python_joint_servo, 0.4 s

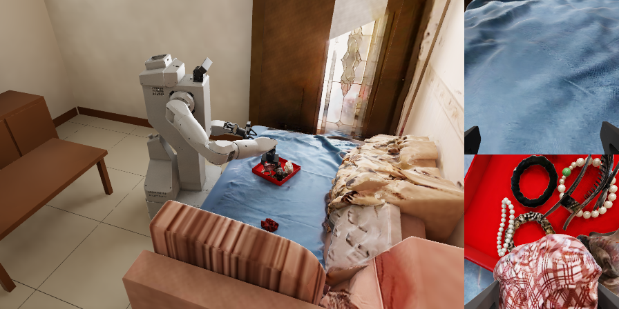R joints -80 -51 100 98 -34 -41 48, 568 -137 98, 1 31 -95, 100 -9 -1, 65. L joints -31 4 2 -127 3 25 0, 445 244 73, 94 0 -34, -1 -100 -2, 89. Torso joints -625. Base. Camera 551 -1787 1302, -11 82 -56, 99 14 0
right.servo_j([-1.393, -0.886, 1.749, 1.711, -0.585, -0.707, 0.834])
right.gripper.move(0.065)
left.servo_j([-0.547, 0.073, 0.039, -2.216, 0.057, 0.441, -0.002])
left.gripper.move(0.089)
torso.move(-0.625)
base.move(0.000, 0.000, 0.000)

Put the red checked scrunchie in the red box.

right.servo_j([-1.357, -0.770, 1.687, 1.631, -0.414, -0.592, 1.016])
right.gripper.move(0.061)
base.move(0.000, 0.000, 0.002)
